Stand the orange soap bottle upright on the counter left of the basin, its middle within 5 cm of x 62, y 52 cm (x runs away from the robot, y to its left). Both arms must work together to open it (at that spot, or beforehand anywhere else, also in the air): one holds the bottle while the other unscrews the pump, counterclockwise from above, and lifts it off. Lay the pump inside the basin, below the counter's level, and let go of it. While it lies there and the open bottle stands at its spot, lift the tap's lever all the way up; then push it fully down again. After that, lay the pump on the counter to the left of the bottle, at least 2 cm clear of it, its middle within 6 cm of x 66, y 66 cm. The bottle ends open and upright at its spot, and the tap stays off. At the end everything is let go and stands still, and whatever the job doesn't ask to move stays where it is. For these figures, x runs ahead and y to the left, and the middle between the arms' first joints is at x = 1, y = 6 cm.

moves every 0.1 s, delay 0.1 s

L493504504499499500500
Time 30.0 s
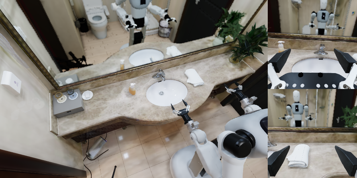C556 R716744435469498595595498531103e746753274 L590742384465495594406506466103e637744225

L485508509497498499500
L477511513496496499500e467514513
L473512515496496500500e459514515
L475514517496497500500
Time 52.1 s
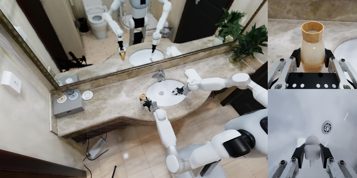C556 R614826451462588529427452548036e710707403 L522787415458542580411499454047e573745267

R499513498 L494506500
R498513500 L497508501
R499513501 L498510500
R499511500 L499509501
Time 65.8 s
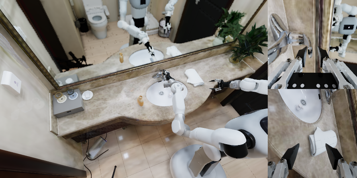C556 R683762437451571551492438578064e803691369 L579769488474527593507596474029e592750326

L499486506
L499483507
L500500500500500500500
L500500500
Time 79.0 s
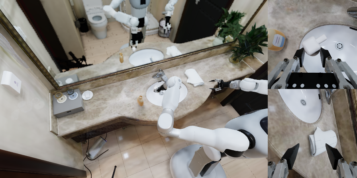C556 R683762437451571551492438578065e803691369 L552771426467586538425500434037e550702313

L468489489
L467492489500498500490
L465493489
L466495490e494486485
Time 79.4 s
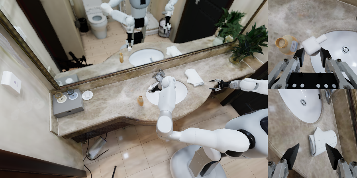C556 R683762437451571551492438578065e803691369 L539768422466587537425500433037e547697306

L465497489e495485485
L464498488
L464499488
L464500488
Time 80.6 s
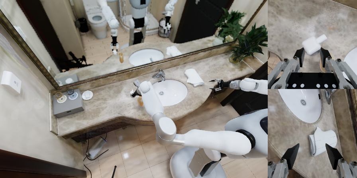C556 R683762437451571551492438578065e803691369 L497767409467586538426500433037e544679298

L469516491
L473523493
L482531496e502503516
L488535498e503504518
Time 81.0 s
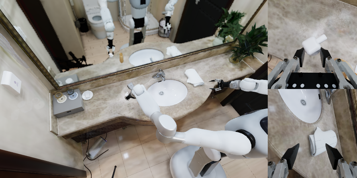C556 R683762437451571551492438578065e803691369 L486776406466586538426500433037e545678302

L493535500
L495536500
L497534500
L498529500
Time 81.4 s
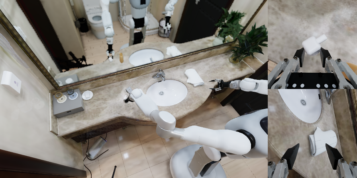C556 R683762437451571551492438578065e803691369 L484790407466586537426500433037e546682308

L498523501
L499513501
L500511501
L500511501e503500510
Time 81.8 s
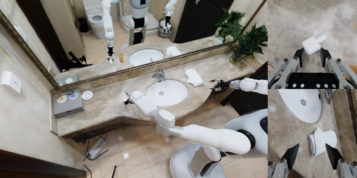C556 R683762437451571551492438578065e803691369 L483796407466586537426500433037e547685312

L501513501e503500511
L498508501
L499507501
L500508501
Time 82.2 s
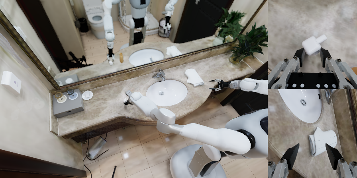C556 R683762437451571551492438578065e803691369 L483800407466586537426500433037e548686314

L501509501
L501509501
L501505501
L501502502e502497506
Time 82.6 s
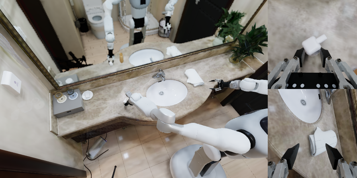C556 R683762437451571551492438578065e803691369 L483803407466587537426499433037e548687316

L501501502e502497505
hold
hold
hold
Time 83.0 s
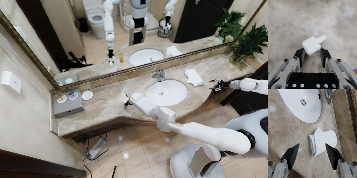C556 R683762437451571551492438578065e803691369 L484803407466587537426500433037e549687317

L500501501
L500503501
L501506501
L501507500
L501507500
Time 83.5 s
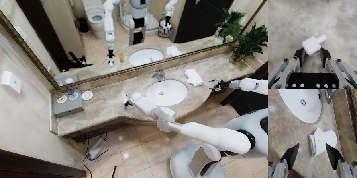C556 R683762437451571551492438578065e803691369 L483805407466586537426499433037e549687317

L501507501
L500500500
L500500500
L501500499
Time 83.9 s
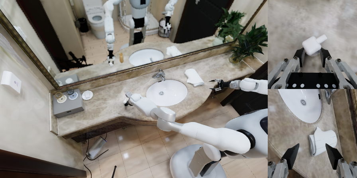C556 R683762437451571551492438578065e803691369 L483805408466586537426500433037e549688318

hold
hold
L499500498500500500534
L499500498500500500534
L500500499500500500530
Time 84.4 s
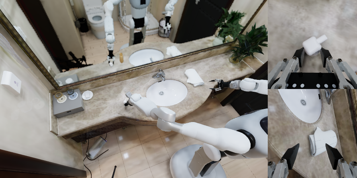C556 R683762437451571551492438578065e803691369 L483805407466586537426500433058e549688318

L501501500500500500512
hold
hold
hold
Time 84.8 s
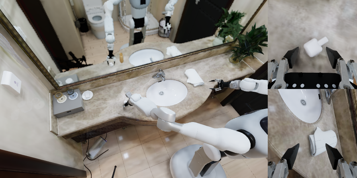C556 R683762437451571551492438578065e803691369 L483805407466586537426500433069e548686315

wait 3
L505488495
L509476490
L514464488
L521460486
L526457486
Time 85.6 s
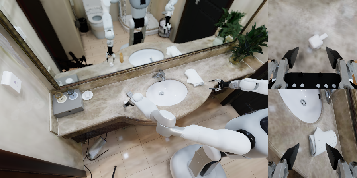C556 R683762437451571551492438578065e803691369 L487792401465586536427499432069e546680304

L528458487502502500500
L530465490503503502500
L532471491504503502500
L534477494505504502500
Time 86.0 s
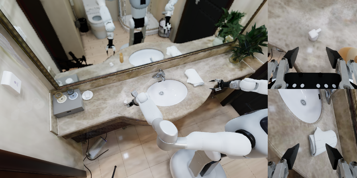C556 R683762437451571551492438578065e803691369 L496778395463584540425499433069e544675287

L532479495505504503500
L533481496505504503500
L533481497506505504500
L532481496506505504500
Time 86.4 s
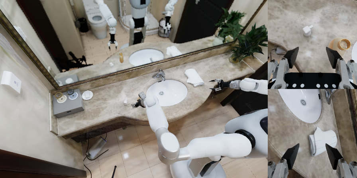C556 R683762437451571551492438578065e803691369 L508770392460579547422499437069e545678273

L533481496506504503500
L532480497506504503500
L532481496506504503500
L531481496506504504500
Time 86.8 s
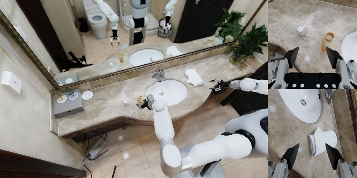C556 R683762437451571551492438578065e803691369 L519763389459573555419499441069e547683261

L532481496506504504500
L532481495506504503500
L532481495506504503500
L531481495506504503500
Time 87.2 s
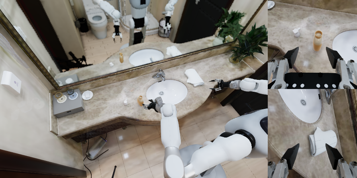C556 R683762437451571551492438578065e803691369 L531756386458566562417499445069e551689252

L531481495506504503500
L530481494506504503500
L531481494506504503500
L519489497504502502500e505498491
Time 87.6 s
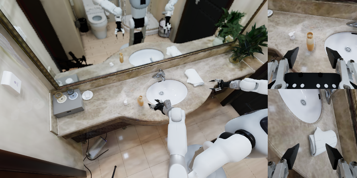C556 R683762437451571551492438578065e803691369 L543748383458558570414500449069e555692245

L508496500e500494498
hold
hold
hold
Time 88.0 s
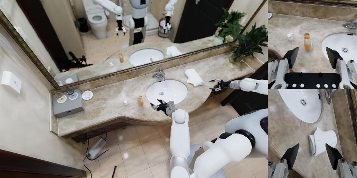C556 R683762437451571551492438578065e803691369 L545748383458557571414500449069e556692243

hold
hold
hold
hold
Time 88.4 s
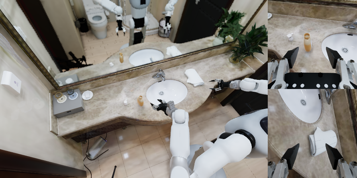C556 R683762437451571551492438578065e803691369 L545747383458557571414500449069e556692243

hold
hold
hold
hold
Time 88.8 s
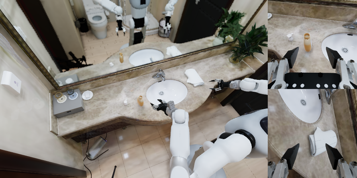C556 R683762437451571551492438578065e803691369 L545747383458557571414500449069e556692243

hold
hold
hold
hold
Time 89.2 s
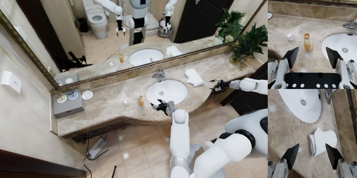C556 R683762437451571551492438578065e803691369 L545747383458557571414500449069e556692243

done
